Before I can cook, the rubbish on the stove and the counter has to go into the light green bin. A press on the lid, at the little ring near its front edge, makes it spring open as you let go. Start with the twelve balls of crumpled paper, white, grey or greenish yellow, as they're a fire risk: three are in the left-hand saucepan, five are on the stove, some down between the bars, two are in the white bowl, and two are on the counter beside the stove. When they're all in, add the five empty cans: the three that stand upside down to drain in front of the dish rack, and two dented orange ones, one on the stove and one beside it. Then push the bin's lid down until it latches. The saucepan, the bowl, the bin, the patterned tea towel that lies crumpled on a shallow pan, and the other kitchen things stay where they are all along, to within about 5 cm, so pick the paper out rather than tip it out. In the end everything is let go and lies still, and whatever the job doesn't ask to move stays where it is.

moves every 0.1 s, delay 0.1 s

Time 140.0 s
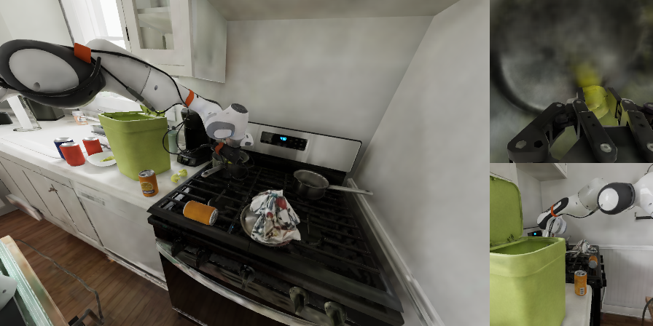C526 R489600435492592539415473545035e403508337

R499504498
R499504498
R499504498
R499504498
R499504498
R499504498
R498490493
R497476488
R488456481498500499490
R478436476
R463424471496500498490
R451422467494501498490
R439428465493502498490
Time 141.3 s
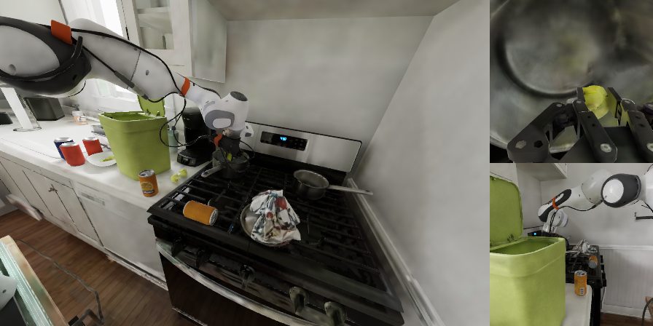C526 R486583433492591540414474543035e398500333

R432435464493503498490
R424442462493503498490
R420445460493503498490
R416448460493503498490
R414450460494504497490
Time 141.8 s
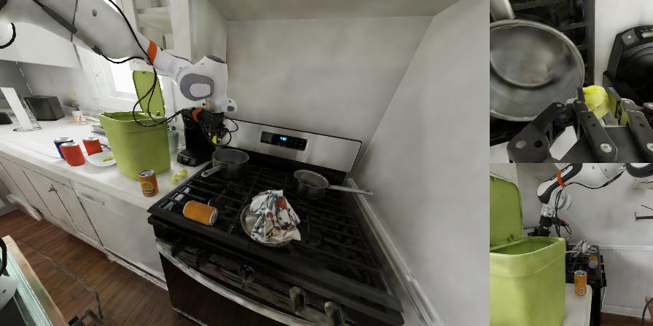C526 R463561428494594535412479543035e382482321

R413452460494504497490
R412453460495503497490
R413454461495503497490
R415455462495503497490
R418459465495504497490
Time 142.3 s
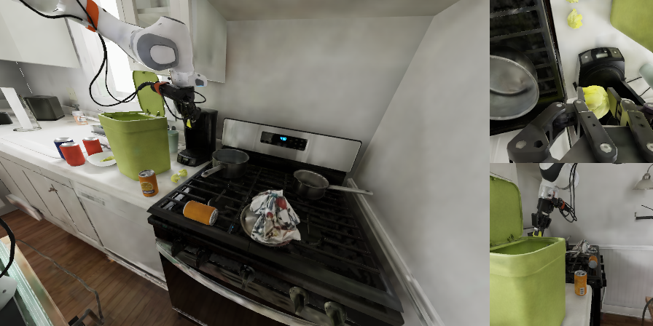C526 R433543423497595530412483544035e367472305

R421462468495504496490
R423470474495505496490
R425477478495505496490
R429490483494505496490
R433501487494505495490
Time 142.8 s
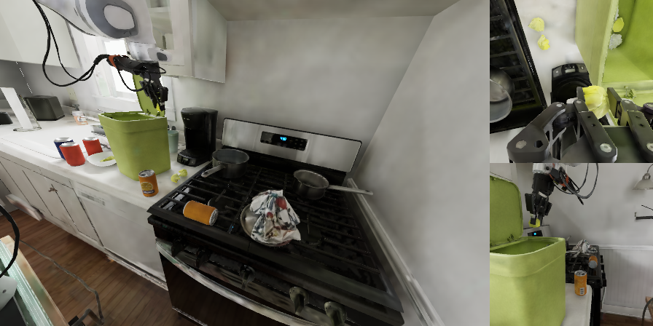C526 R403530420499597525412487545035e358469293

R441518487494505495490
R447530487495505495490
R455546485495505495490
R462556486495505495490
R470565491494505495490
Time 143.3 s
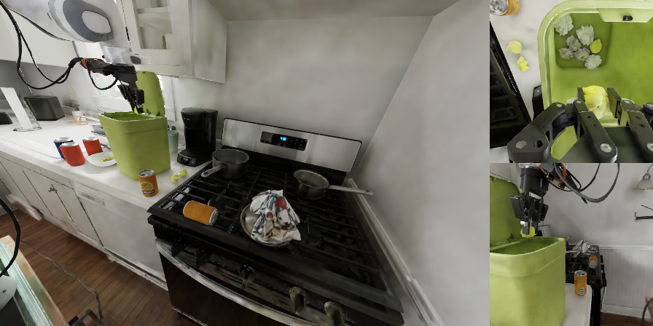C526 R380541420500599517412492547035e355468293

R475569496492504496490
R484568501492503497490
R491564504493502497490
R498550502496503496490
R501537499498503496490
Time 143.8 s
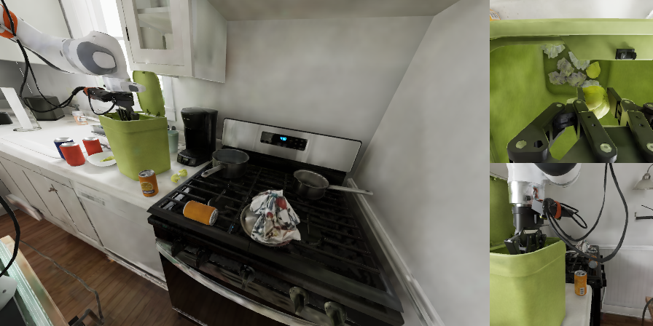C526 R372567422500600506412497548035e356470301

R502519496500503496519
R502506494501502496519
R502498493502502495519
R502496492502502495512
R502496492502502495500
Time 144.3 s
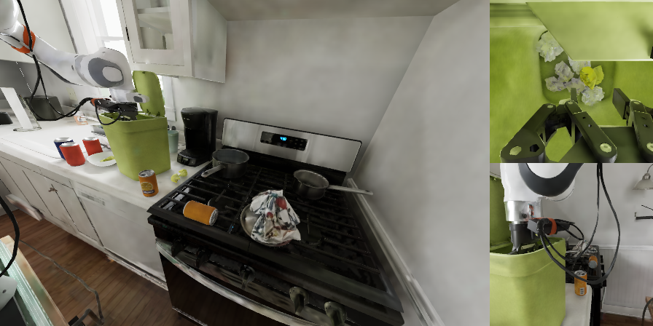C526 R373572423499600504412497548054e357470306

R502496491502502495500
R501497491502502496500
R500497491501502498500
R501498493
R502499496
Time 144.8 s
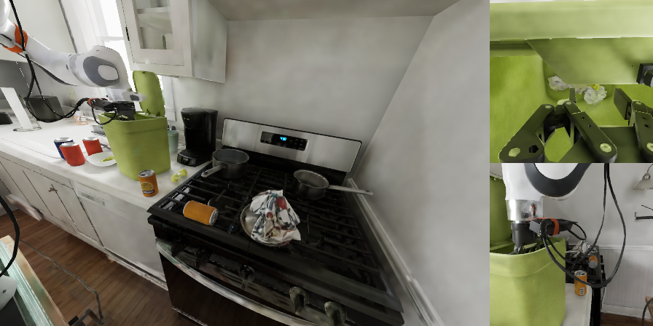C526 R372571421503600506413500550054e357470303

R502500499
R501501501
R500502502
R500501503
R500501503
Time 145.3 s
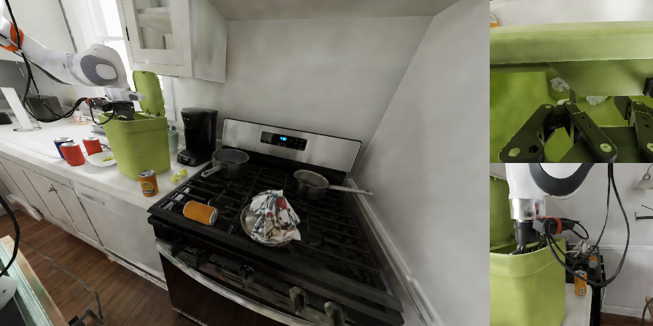C526 R373571420503600506413500550054e356470302

R500501503
R500501503
R500501503
R500501503
R500501503
R500500503
R500499502
R500499502
hold
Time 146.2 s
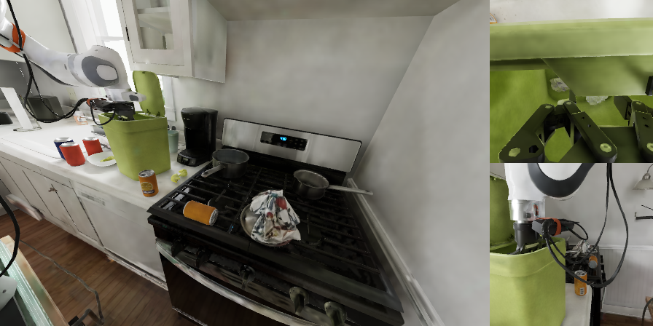C526 R373572421503600506413500550054e357470303

hold
hold
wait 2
R500484497500501500500
R501468496
R503447490501504500500
